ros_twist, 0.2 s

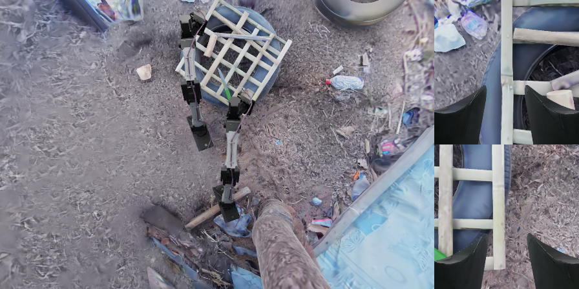R 315 269 310, 75 39 -53, 56 -80 20, 49. L 216 782 310, 64 59 -50, 63 -77 -10, 48. Camera 92 20 2010, -1 5 -100, 94 -35 -3

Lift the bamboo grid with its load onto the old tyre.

right_twist: {linear: {x: -0.001, y: -0.003, z: 0.011}, angular: {x: 0.01, y: -0.02, z: -0.01}}
right_gripper: {position: 0.050}
left_twist: {linear: {x: 0.000, y: 0.000, z: 0.000}, angular: {x: 0.00, y: 0.00, z: 0.00}}
left_gripper: {position: 0.049}
